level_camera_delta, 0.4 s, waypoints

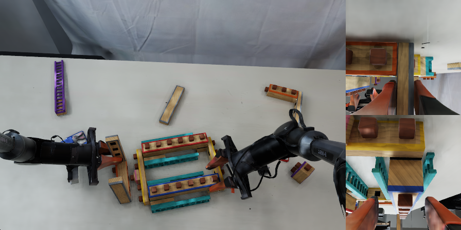R 108 679 258, -69 71 -13, 19 0 -98, 44. L -157 705 327, 85 50 17, -19 -1 98, 15. Camera 758, 0 83 55, 100 0 0

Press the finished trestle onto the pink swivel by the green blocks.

R472529494500500500501 L500500500500500500485
